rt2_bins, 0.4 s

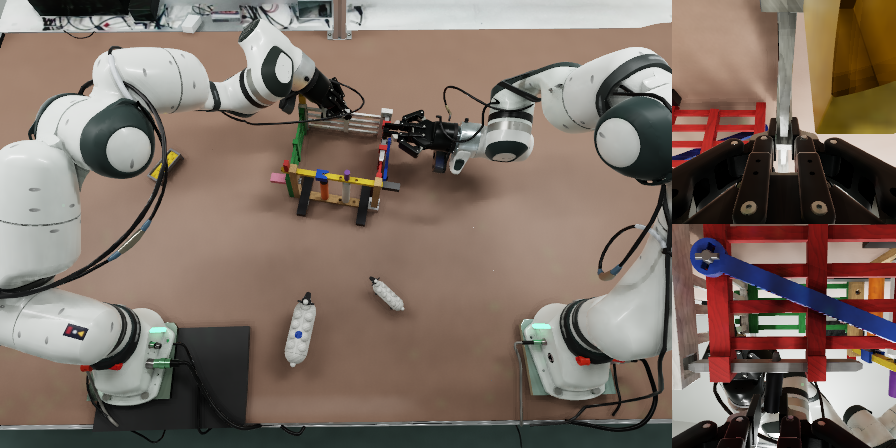R 503 -113 157, 18 98 -3, -98 18 -1, 20. L 595 -7 101, -8 -64 -77, 99 -14 1, 15. Camera -85 30 1055, 34 0 -94, -1 -100 0

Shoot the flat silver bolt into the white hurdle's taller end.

0 138 127 128 128 128 128 198 128 128 128 128 128 128 254
